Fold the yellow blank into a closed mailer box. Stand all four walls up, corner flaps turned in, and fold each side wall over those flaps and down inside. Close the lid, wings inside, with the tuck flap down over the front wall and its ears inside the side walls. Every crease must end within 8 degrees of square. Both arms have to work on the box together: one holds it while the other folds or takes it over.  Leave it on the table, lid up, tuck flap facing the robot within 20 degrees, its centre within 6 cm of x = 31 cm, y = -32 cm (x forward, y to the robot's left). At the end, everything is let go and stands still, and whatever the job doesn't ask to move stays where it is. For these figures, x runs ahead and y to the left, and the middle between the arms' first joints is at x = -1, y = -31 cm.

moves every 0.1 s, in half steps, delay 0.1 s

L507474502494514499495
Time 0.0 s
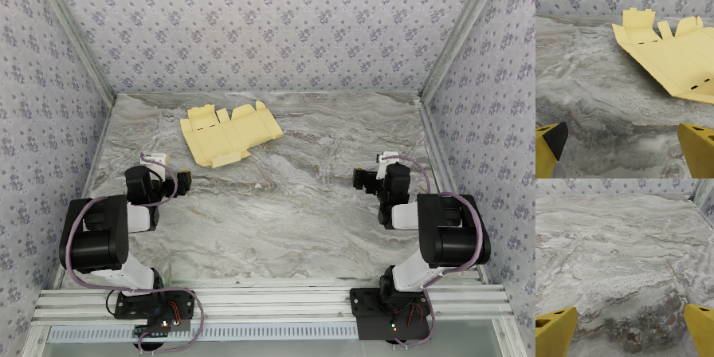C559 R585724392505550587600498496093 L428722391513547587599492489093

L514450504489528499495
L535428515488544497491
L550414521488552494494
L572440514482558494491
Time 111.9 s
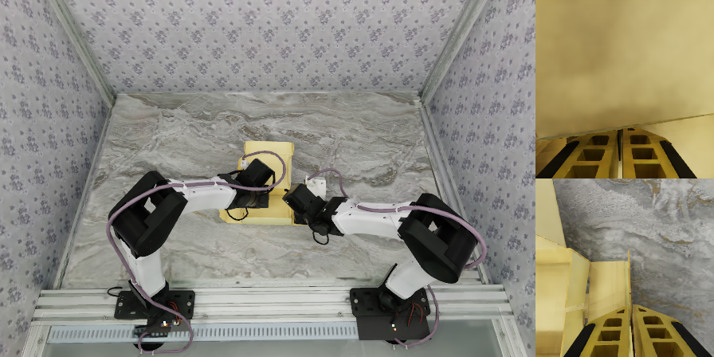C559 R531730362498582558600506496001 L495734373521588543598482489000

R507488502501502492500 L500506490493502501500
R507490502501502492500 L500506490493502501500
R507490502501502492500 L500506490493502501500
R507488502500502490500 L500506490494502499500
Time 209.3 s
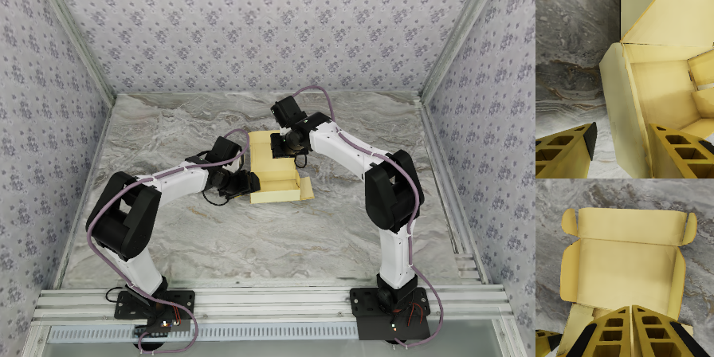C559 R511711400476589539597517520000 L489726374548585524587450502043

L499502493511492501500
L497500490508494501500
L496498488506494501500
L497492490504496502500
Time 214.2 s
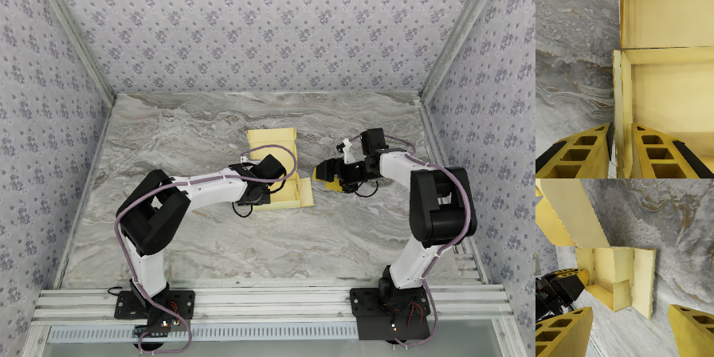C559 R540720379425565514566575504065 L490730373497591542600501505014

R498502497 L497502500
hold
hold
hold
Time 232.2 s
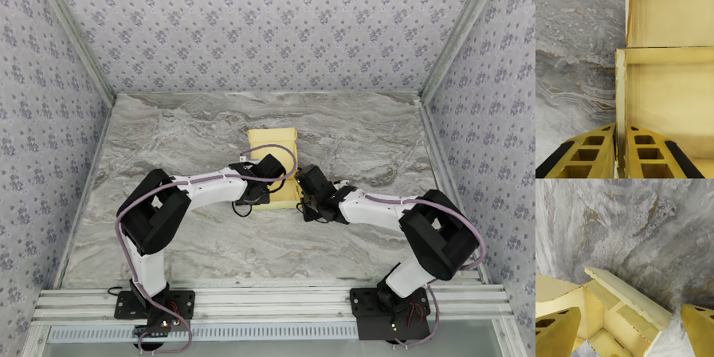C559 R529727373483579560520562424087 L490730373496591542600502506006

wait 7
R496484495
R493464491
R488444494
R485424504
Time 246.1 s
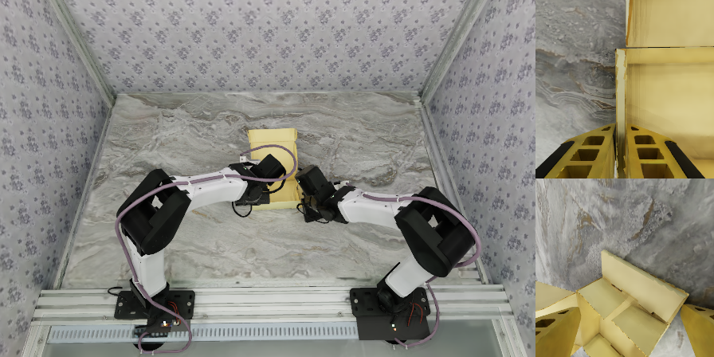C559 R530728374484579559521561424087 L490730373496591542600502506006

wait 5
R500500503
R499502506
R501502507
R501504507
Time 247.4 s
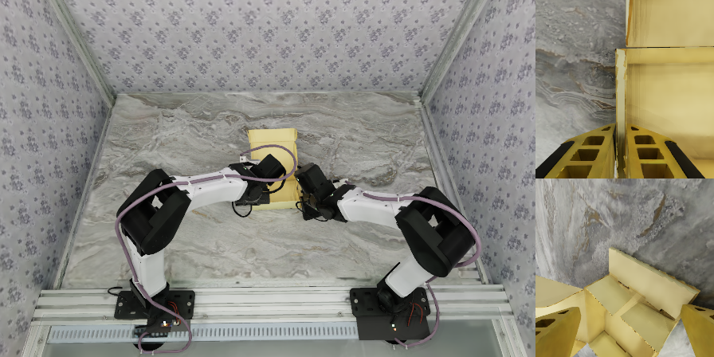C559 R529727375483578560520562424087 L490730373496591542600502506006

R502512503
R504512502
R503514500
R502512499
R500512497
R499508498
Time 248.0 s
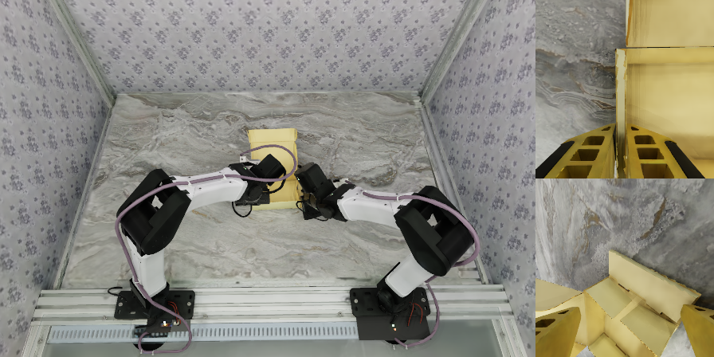C559 R529727375484579560520562424087 L490730373496591542600502506006

R499506498
R499506498
R500506500
R500506500
R501504494
R501504492
R501506489
R500508484
R500508484
R502508486
R504508486
R504508486
R504508486
R504508486
R504508489
R504508492
R504508492
R503508495
R505508496
R503508498
R503508498
R502508499
R502508499
R502508499
R500508497
R500508497
R500508497
R500508497
R500508497
R500508497
R502500499
R502494499
R500494497
R500494497
R501494494
R501494489
R502494486
R505494483
R506498482
R506502482
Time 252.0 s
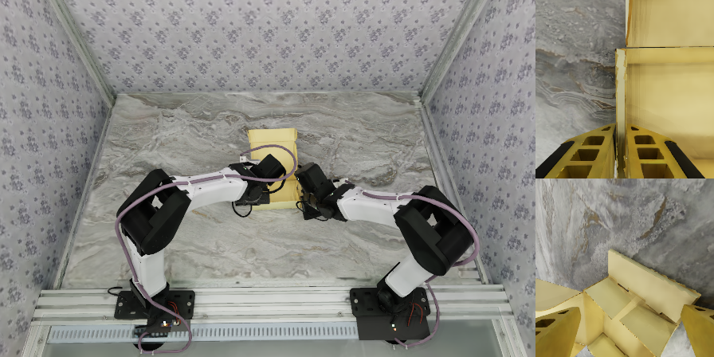C559 R529728375483579559521562424087 L490730373496591542600502506006

R506504485
R503500490
R501498492
R501498492
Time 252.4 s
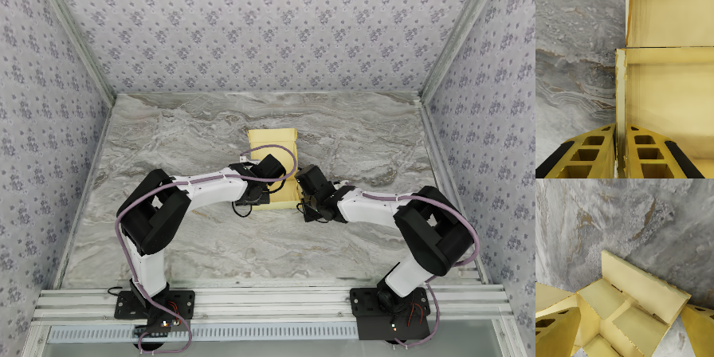C559 R530729374484579559521561423087 L490730373496591542600502506006

R501498494
R502498499
R500500500
R501498502
R500498503
R501498504
R499498506
R499498506
R497498505
R497498505
R497498505
R497498505
R497498505
R497498505
R498498504
R497498505
R498496504
R498496504
R498494504
R498494504
R497496505
R498496507
R498496507
R498496507
R498496507
R498496507
R498496507
R498496507
R498496507
R498496507
R497496502
R497494500
R498494501
R498494501
R498494501
R498494501
R498494501
R498494501
R498494501
R498494501
R498494501
R498496501
R498496501
R498496501
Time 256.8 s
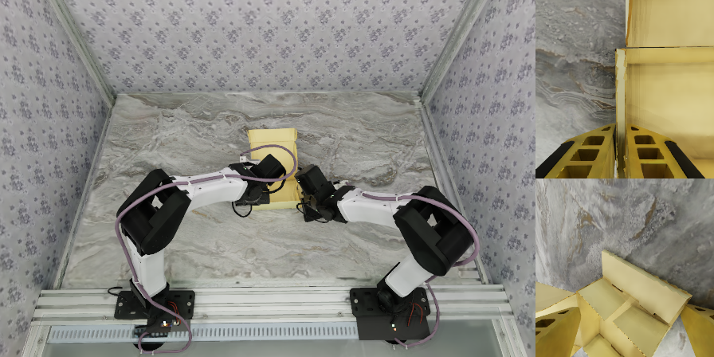C559 R530729374484579559521561423087 L490730373496591542600502506006

R498496501
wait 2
R500498503
R501498504
R499498506
R499500506
hold
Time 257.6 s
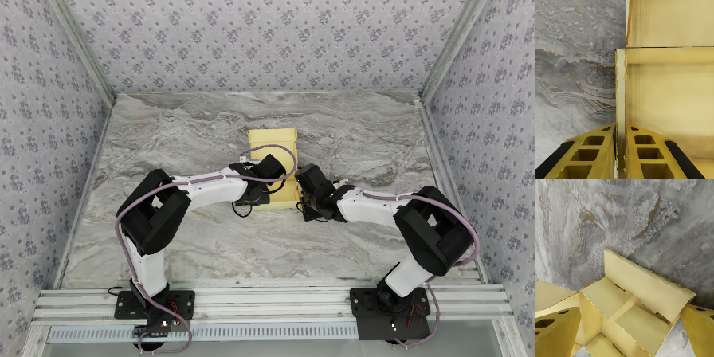C559 R529728375483579559521561424087 L490730373496591542600502506006

hold
R501504502
R501504502
R501504502
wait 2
R502498496
R501494489
R502490486
R502488480
R503492485487500503500
R507498489475502507500
R502496496467502510500
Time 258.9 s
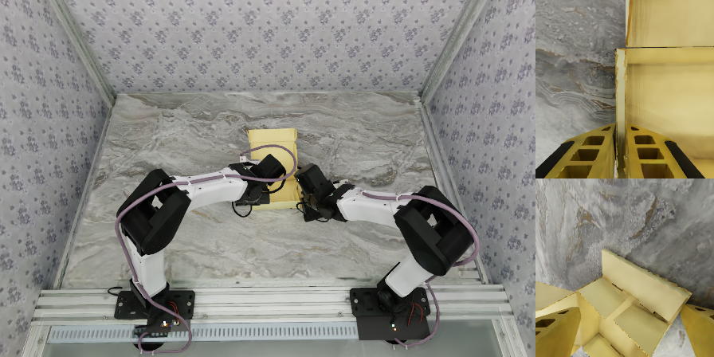C559 R529728374483581556521559422087 L490730373496591542600502506006

R503504500462502513500
R504518492456500512500
R504528482450500511500
R504528476462498507500
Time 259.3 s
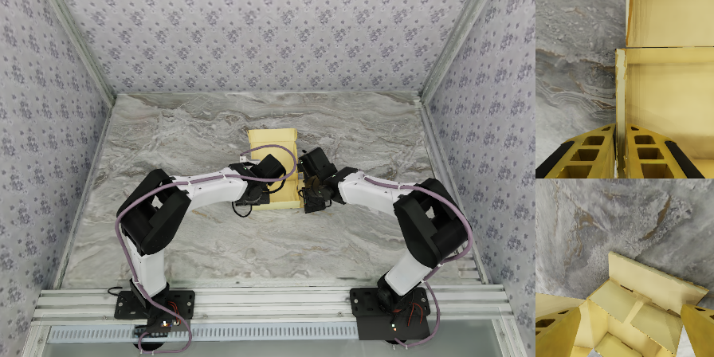C559 R530728378478588542516546412087 L490730373496591542600502506006

R500526474475498504500
R500520472484498502500
R500516477490498500500
R502516480492500499500
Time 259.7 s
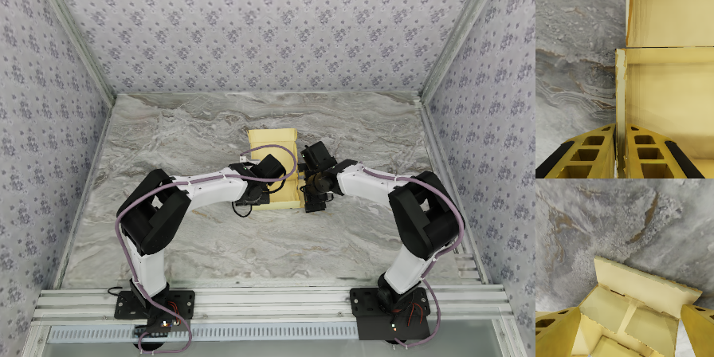C559 R529730377476590535515539409087 L490730373496591542600502506006

R504518482492500499500
R505520483494500499500
R503516485494500499500
R503516485
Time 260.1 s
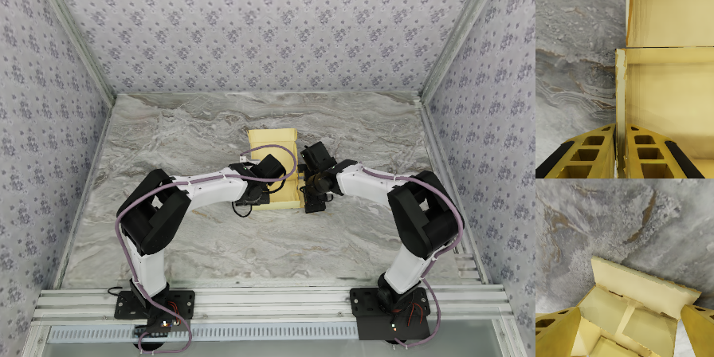C559 R529730377476591534515539409087 L490730373496591542600502506006

R503516485
R503516485
R503516485
R503516485
R504516486
R504514486
R506512488
R506512488
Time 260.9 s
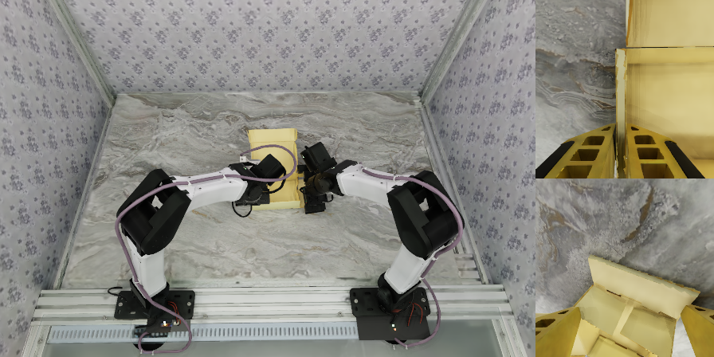C559 R529730377475591534515538409087 L490730373496591542600502506006

R506508488
R507504487
R507500487
R507496487
R507496487
R507496487
R506494485
R506494482
R506494482
R508494484
R509494485
R509494485
R507490489
R503486495
R502488496
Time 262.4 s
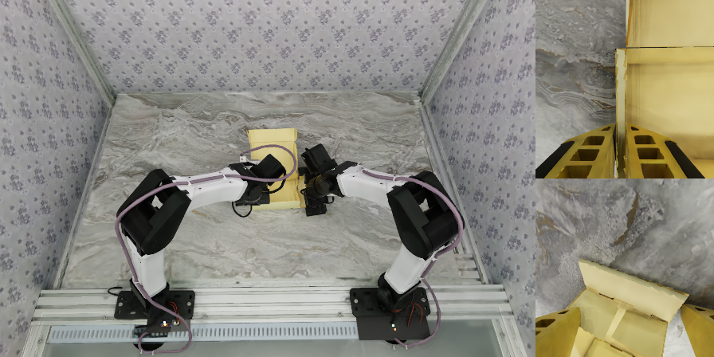C559 R530731375476592532516536408087 L490730373496591542600502506006

R500494500
R498502501
R498508501
R497506502
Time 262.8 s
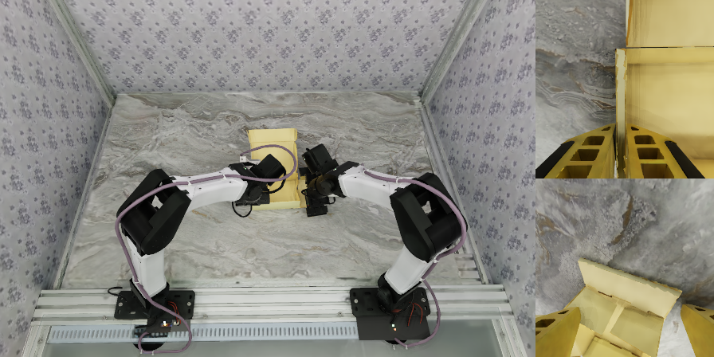C559 R531731374476592532515536408087 L490730373496591542600502506006

R497506505
R497506505
R497506505
R495506507
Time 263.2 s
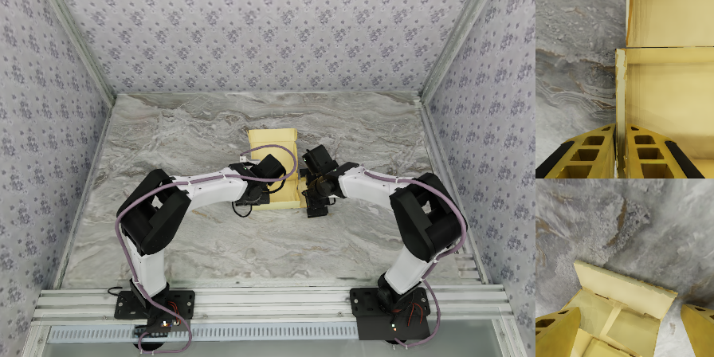C559 R531732373476592531515535408087 L490730373496591542600502506006

R493502508
R493502511
R493502511
R493502511
R493502508
R495504507
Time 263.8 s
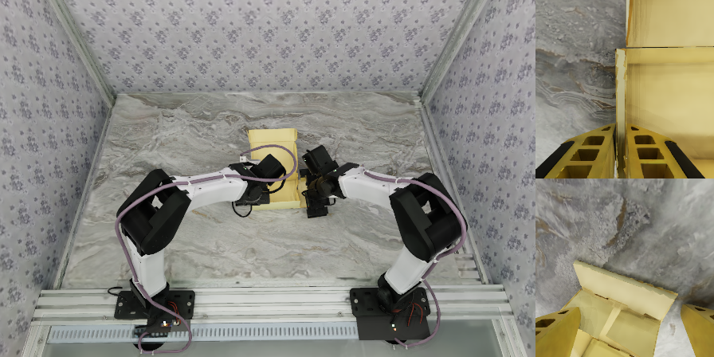C559 R531731374476592532515536408087 L490730373496591542600502506006

R498504504
R501506502
R501504502
R501504502
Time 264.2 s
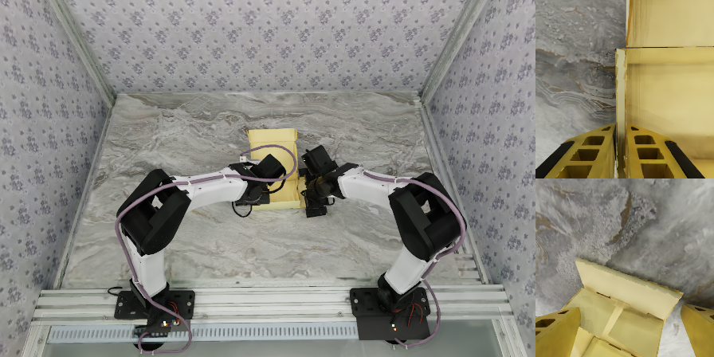C559 R530732374475591532515537408087 L490730373496591542600502506006

R501504502
R501502502
R501500502
R503500500499500498490
R501500502499500498490
R501500502499500498494
hold
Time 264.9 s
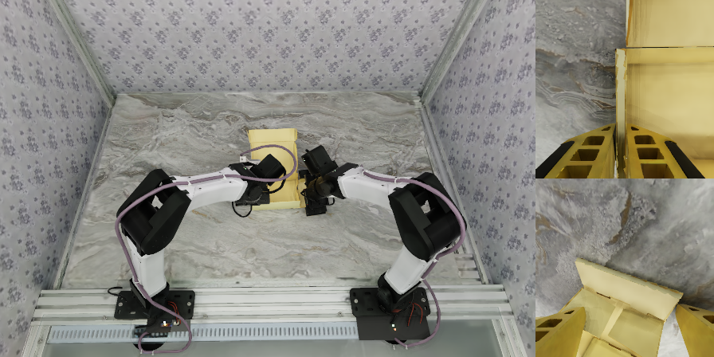C559 R530732374476591532515536408078 L490730373496591542600502506006

hold
hold
hold
hold
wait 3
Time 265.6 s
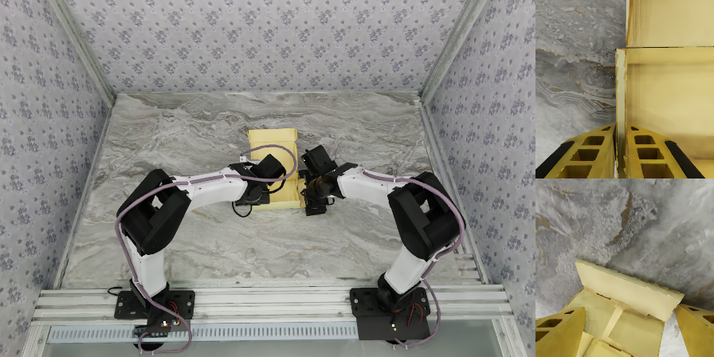C559 R530732374476591532515537408078 L490730373496591542600502506006

hold
R503502498
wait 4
R502502499500500500493
R502502499500500500493
R502502499500500500495
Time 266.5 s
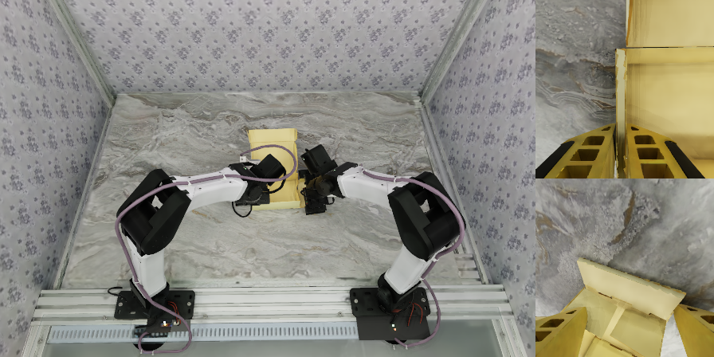C559 R530731375476591532515537408072 L490730373496591542600502506006

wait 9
R502502496
hold
hold
hold
hold
R501502502
R501500504
R502496506
R502494506
R502492506
R505490506
R506486508
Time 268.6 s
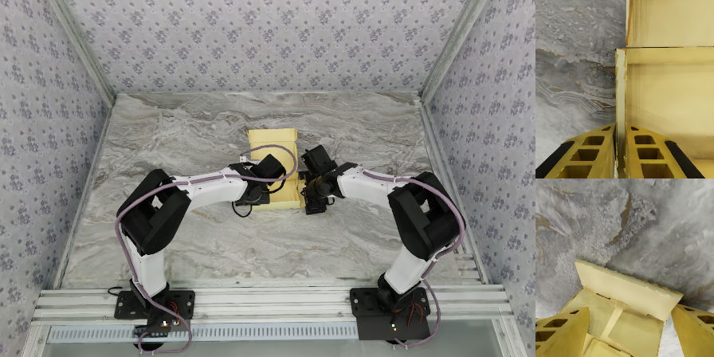C559 R530732374476592532516536408071 L490730373496591542600502506006

R507484509
R503484510
R500482510
R497482510
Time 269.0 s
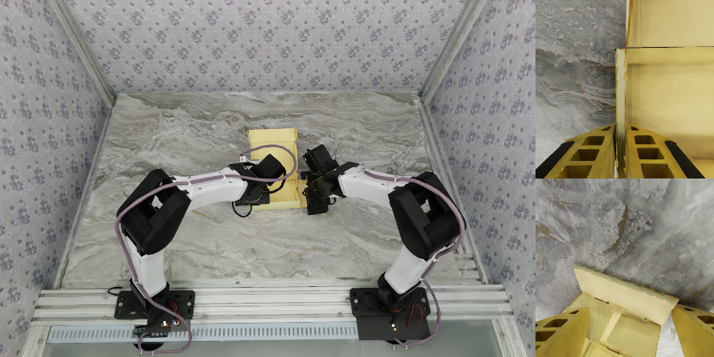C559 R532732374477592531516535408071 L490730373496591542600502506006

R496482511
R496482511
R496482511
R496482511
R493482511504500505500
R492482509504500505500
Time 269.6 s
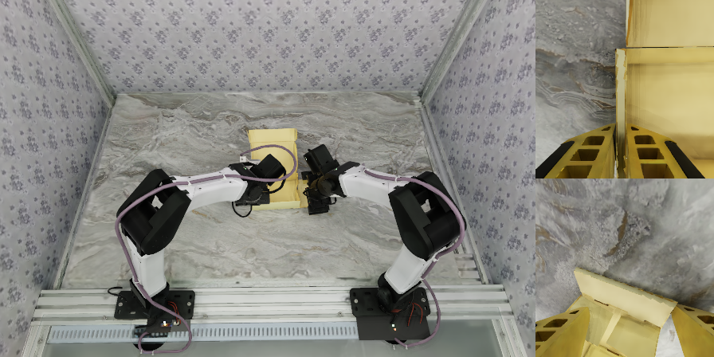C559 R532732374478593531516535407071 L490730373496591542600502506006

R491484507504500505500
R494488505
R494490505
R495494504
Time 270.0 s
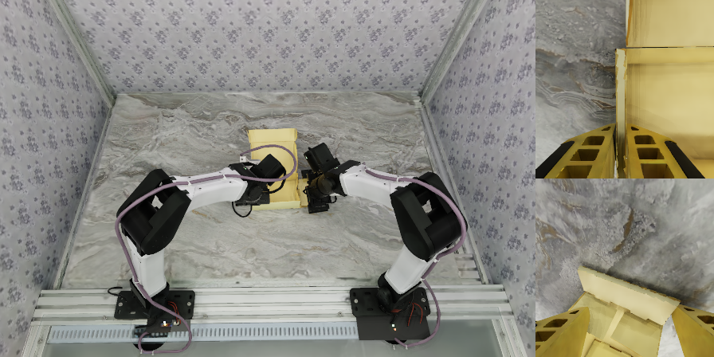C559 R532731375477592531516535408071 L490730373496591542600502506006

R497496502
R497498502
R498498504
R498498504
R498498504
R498498504
R497498502
R498498504
R497498502
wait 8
R500500503501500502507
R500500503501500502507
hold
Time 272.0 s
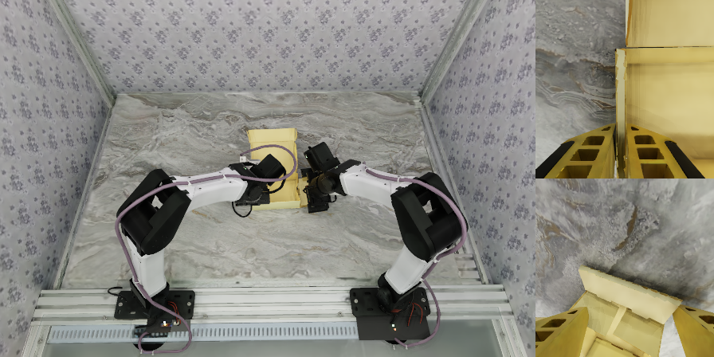C559 R532730375476592532515536408075 L490730373496591542600502506006

R502504496
R502504496
R503504498
R502502496
R502502493
R503504490499500498505
R503506488499500498505
R504508486
